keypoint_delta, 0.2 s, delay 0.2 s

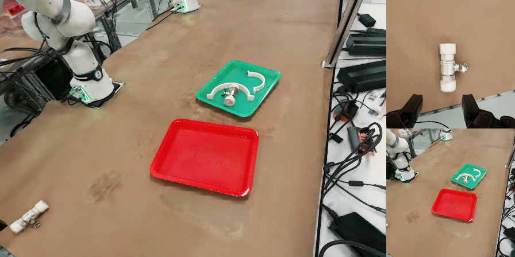R -623 552 208, 0 100 0, 76 0 -65, 56. Camera 642, -9 75 66, 99 12 0

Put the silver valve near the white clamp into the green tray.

R506551497496501503503501497
